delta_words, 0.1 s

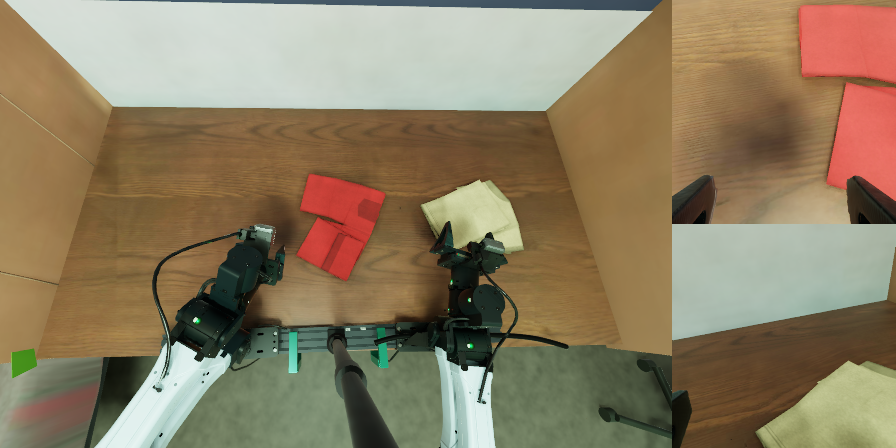R 328 588 180, 22 10 97, 97 12 -23, 99. L -140 629 152, 14 68 72, 98 3 -22, 62. Camera 785, 3 95 32, 100 -4 0

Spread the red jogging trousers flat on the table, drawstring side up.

L right 24 up 7 away 4 tipnear 7 cw 3 tipleft 2 close 12
